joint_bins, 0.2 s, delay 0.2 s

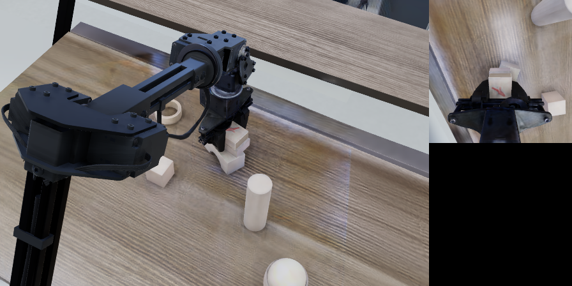R joints 1 37 -12 1 65 -75, 418 9 42, 2 1 -100, -97 26 -2, 29. Camera 17 -181 588, 55 28 -79, 46 -89 0

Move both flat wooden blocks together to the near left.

128 126 123 128 136 129 78
